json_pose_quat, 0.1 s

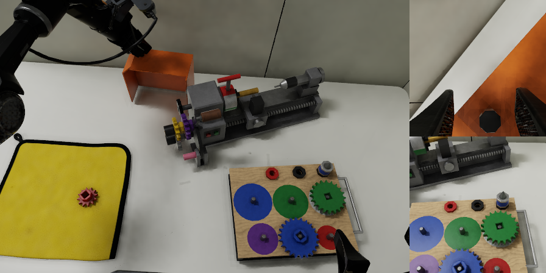R 117 -285 267, 86 13 -50, 11 -99 -7, 100. L 560 130 186, 36 -44 -82, -79 -61 -1, 40. Camera 6 -54 708, 51 3 -86, 6 -100 0
{"right": {"position": [0.117, -0.285, 0.267], "rotation": [0.058, -0.866, -0.031, -0.496], "gripper": 0.100}, "left": {"position": [0.560, 0.130, 0.186], "rotation": [0.126, 0.857, -0.420, 0.271], "gripper": 0.040}}

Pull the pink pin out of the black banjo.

{"left": {"position": [0.541, 0.141, 0.213], "rotation": [0.105, 0.864, -0.411, 0.269]}}
